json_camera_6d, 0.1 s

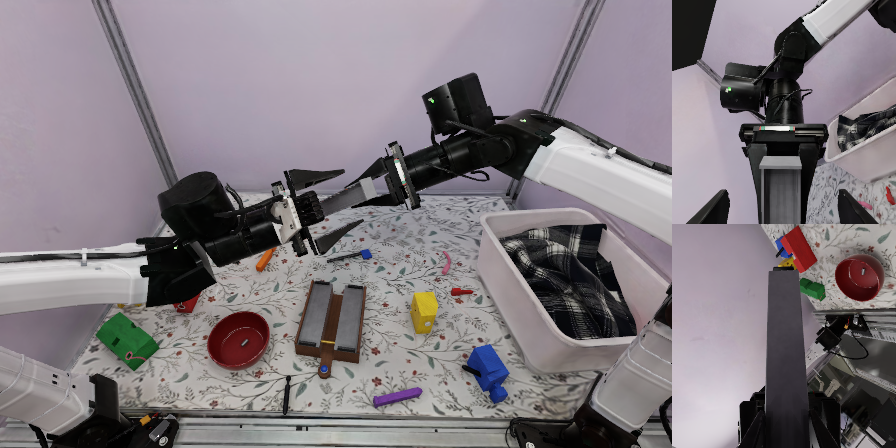R 32 -46 505, -91 33 27, 35 94 2, 29. L 12 -35 447, 93 -35 10, 35 94 1, 71. Camera 649, -1 -77 -64
{"right": {"position": [0.032, -0.046, 0.505], "rotation": [0.244, -0.111, 0.964, 0.347, 0.938, 0.020], "gripper": 0.029}, "left": {"position": [0.012, -0.035, 0.447], "rotation": [0.096, -0.020, -0.995, 0.348, 0.937, 0.015], "gripper": 0.071}}

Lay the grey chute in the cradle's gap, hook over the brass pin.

{"right": {"position": [0.032, -0.046, 0.505], "rotation": [0.244, -0.111, 0.964, 0.347, 0.938, 0.020], "gripper": 0.000}, "left": {"position": [0.024, -0.043, 0.449], "rotation": [0.103, -0.022, -0.994, 0.363, 0.932, 0.017], "gripper": 0.070}}
